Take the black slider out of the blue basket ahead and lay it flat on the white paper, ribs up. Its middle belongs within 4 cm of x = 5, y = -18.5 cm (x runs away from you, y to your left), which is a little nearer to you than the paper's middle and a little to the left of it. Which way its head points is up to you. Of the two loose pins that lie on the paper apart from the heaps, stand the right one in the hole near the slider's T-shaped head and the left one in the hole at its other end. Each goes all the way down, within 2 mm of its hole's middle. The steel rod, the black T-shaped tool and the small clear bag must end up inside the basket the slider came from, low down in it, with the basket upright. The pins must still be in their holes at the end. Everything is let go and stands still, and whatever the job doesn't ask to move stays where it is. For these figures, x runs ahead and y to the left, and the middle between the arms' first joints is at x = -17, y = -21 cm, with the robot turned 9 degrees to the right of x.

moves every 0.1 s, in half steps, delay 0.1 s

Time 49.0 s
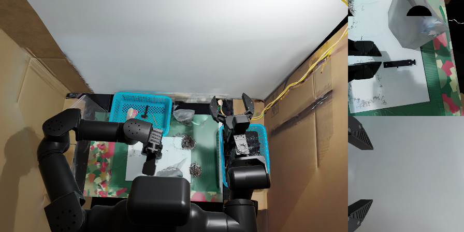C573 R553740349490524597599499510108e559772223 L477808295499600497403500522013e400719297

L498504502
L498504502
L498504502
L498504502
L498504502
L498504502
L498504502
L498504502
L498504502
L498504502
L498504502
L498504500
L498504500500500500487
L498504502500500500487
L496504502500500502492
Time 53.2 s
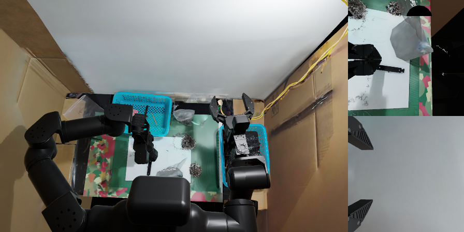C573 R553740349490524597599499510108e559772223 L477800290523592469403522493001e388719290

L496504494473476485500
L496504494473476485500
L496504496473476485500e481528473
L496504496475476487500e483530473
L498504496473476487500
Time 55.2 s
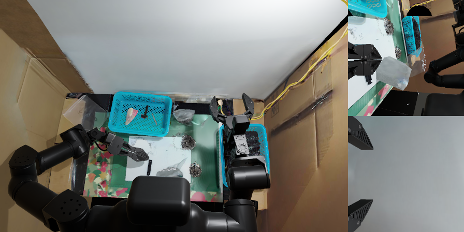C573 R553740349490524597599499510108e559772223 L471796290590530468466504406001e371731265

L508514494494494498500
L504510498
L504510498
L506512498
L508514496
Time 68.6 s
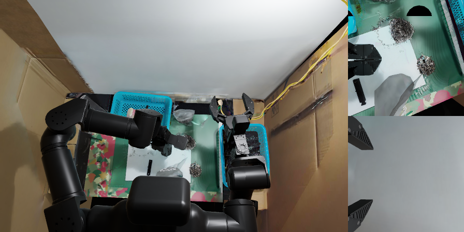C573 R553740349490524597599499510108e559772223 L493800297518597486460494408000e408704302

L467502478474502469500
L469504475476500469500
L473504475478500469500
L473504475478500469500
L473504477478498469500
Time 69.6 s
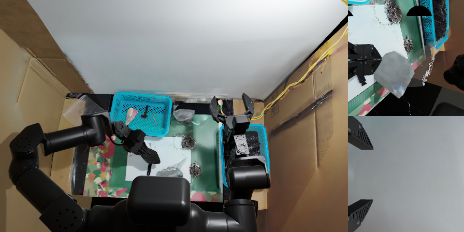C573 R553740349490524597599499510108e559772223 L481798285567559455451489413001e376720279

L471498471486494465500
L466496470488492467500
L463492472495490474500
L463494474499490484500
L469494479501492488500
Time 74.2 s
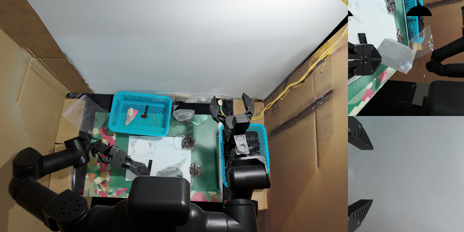C573 R553740349490524597599499510108e559772223 L472802274587530461459500409001e371732264

hold
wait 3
L500502498
L500504498
L500504500502498500514
L500502500502498500512
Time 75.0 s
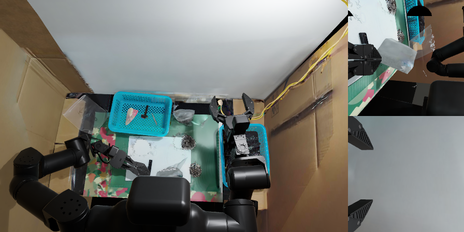C573 R553740349490524597599499510108e559772223 L472803274587530461459500409001e371733264

L500500498500500500509
hold
hold
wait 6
L500492504
L502486506500502498500
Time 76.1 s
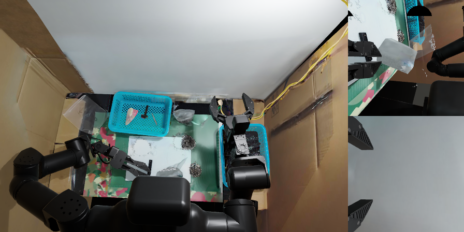C573 R553740349490524597599499510108e559772223 L472803273587530461459500409011e371733264

L509474522500502498540
L516466533502500500540
L516466535502500500540
L511474527500498500527
L507488516500498500516
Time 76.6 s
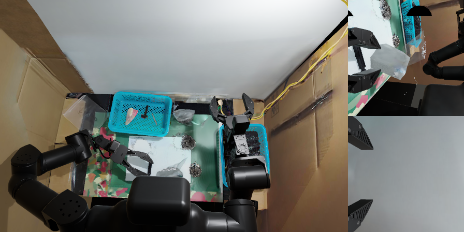C573 R553740349490524597599499510108e559772223 L474797279587529461459500409053e371731266

L502494506502500500508
hold
hold
hold
hold
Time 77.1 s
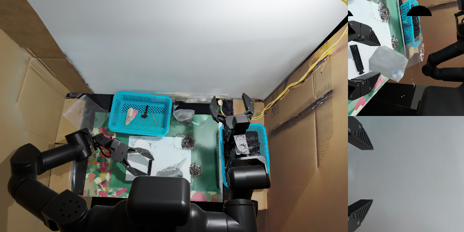C573 R553740349490524597599499510108e559772223 L475796280587530461459500409065e371730266

hold
hold
hold
hold
hold
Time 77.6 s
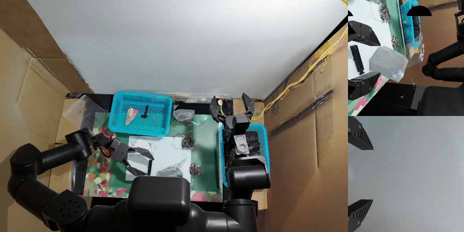C573 R553740349490524597599499510108e559772223 L475796280587530461459500409065e371730266

hold
hold
hold
hold
hold
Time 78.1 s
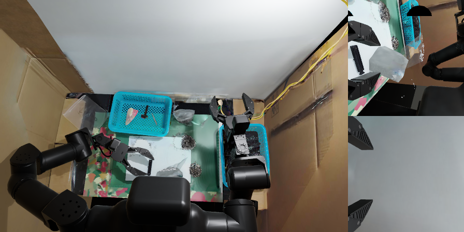C573 R553740349490524597599499510108e559772223 L475796280587530461459501409065e371730266

done
